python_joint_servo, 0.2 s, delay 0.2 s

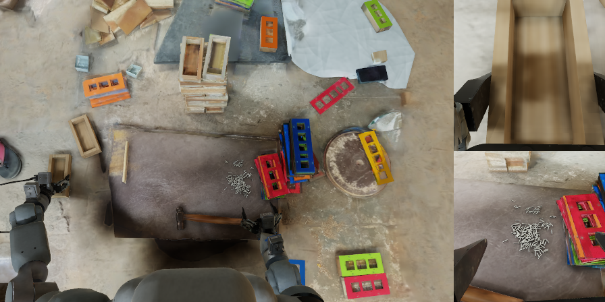R joints -115 72 29 123 12 -13 1, 302 -214 198, 81 13 -57, 17 -99 1, 101. L joints 57 -53 -29 -39 -24 7 25, 461 586 -18, 67 3 -74, 4 -100 -1, 81. Camera 126 -3 1387, 30 -8 -95, -2 -100 8
right.servo_j([-2.005, 1.253, 0.499, 2.147, 0.203, -0.224, 0.024])
right.gripper.move(0.101)
left.servo_j([1.000, -0.931, -0.500, -0.677, -0.414, 0.118, 0.444])
left.gripper.move(0.081)

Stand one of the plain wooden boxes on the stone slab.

left.servo_j([1.035, -0.919, -0.514, -0.750, -0.425, 0.168, 0.429])
left.gripper.move(0.040)
